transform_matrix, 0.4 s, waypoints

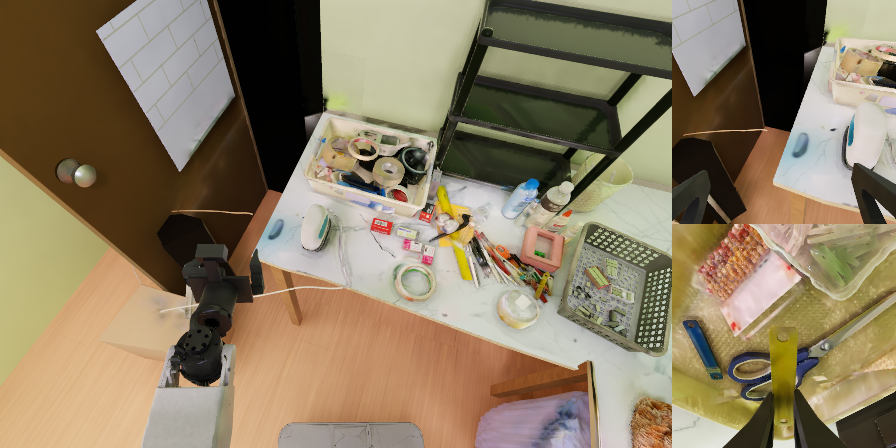R 91 -781 89, -17 -7 -98, 34 -94 0, 12. L 455 258 248, 94 2 -33, 1 -100 -3, 89. Base. Camera 162 60 835, 53 -1 -85, 0 -100 1
right matrix: 0.924 0.343 -0.173 0.091 0.336 -0.940 -0.067 -0.781 -0.185 0.004 -0.983 0.089; gripper: 0.012
left matrix: 0.331 0.012 0.944 0.455 -0.028 -0.999 0.023 0.258 0.943 -0.034 -0.330 0.248; gripper: 0.089
base: 0.000 0.000 0.000

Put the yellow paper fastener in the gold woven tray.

right matrix: 0.959 0.214 -0.183 0.058 0.210 -0.977 -0.044 -0.805 -0.188 0.004 -0.982 0.067; gripper: 0.000
